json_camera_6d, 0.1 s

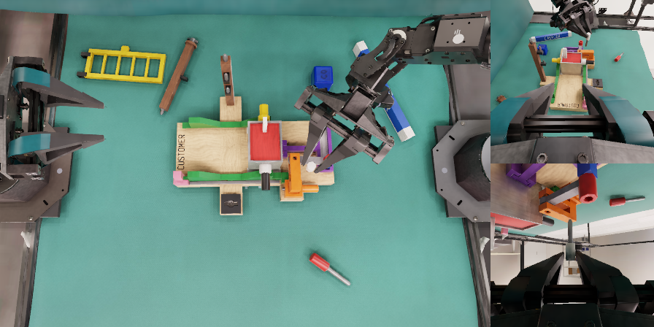R 110 -1 534, -49 77 42, 79 59 -17, 13. L -204 -58 449, 93 -1 36, 9 97 -21, 40. Camera 673, 0 -22 -98
{"right": {"position": [0.110, -0.001, 0.534], "rotation": [0.374, -0.249, 0.893, 0.790, 0.590, -0.166], "gripper": 0.013}, "left": {"position": [-0.204, -0.058, 0.449], "rotation": [0.347, -0.229, -0.909, 0.087, 0.973, -0.212], "gripper": 0.040}}

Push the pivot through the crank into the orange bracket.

{"right": {"position": [0.094, -0.028, 0.536], "rotation": [0.339, -0.164, 0.926, 0.720, 0.679, -0.144], "gripper": 0.000}, "left": {"position": [-0.204, -0.058, 0.449], "rotation": [0.348, -0.229, -0.909, 0.086, 0.973, -0.212], "gripper": 0.040}}
